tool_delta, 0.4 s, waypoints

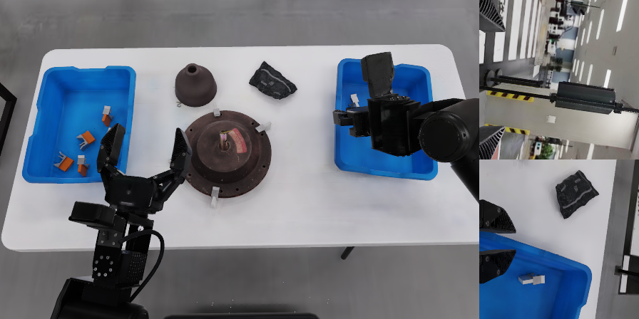R 248 747 421, -10 82 56, 98 -1 20, 21. L -151 549 300, 13 -13 98, 98 -15 -15, 104. Camera 864, 0 93 38, 100 0 0

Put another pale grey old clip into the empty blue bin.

R436357468498500504501
